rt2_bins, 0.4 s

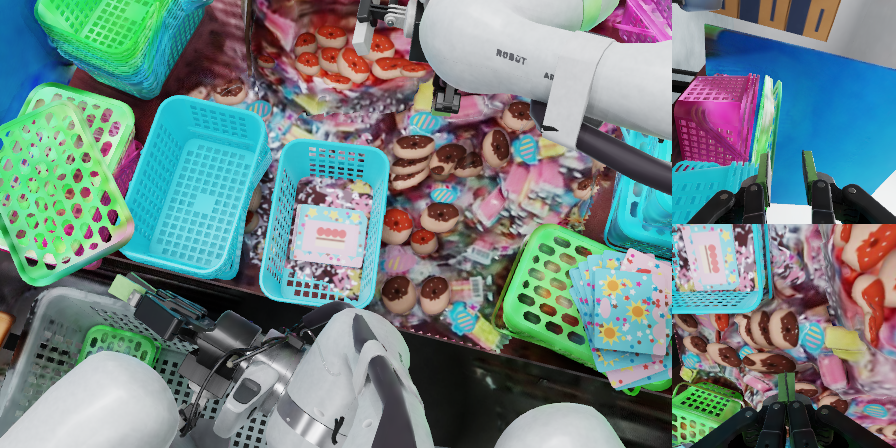R 478 -86 157, -17 0 -99, 99 -2 -17, 0. L 210 259 137, 38 92 9, -25 0 97, 31. Camera 68 -4 954, 29 3 -96, 12 -99 0

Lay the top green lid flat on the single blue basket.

0 128 128 128 128 128 129 255 132 137 126 135 143 130 163
